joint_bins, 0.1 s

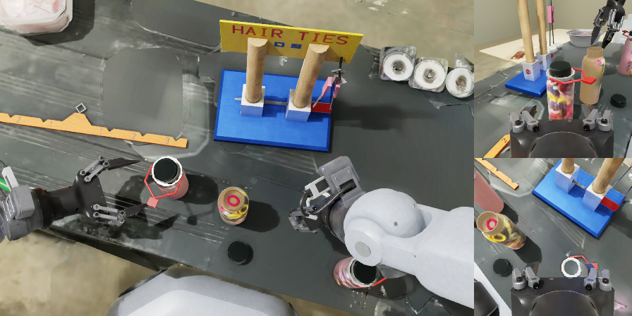R joints 7 46 -93 104 89 -24 24, 345 -110 130, 22 24 -95, 72 -70 -1, 72. L joints 78 -44 2 -74 -23 -30 26, 304 189 103, 52 -74 -42, -82 -57 -1, 80. Camera 165 -23 1134, 21 6 -98, 26 -97 0

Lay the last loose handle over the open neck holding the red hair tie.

126 128 126 122 123 132 121 206 128 128 128 128 128 128 128 229
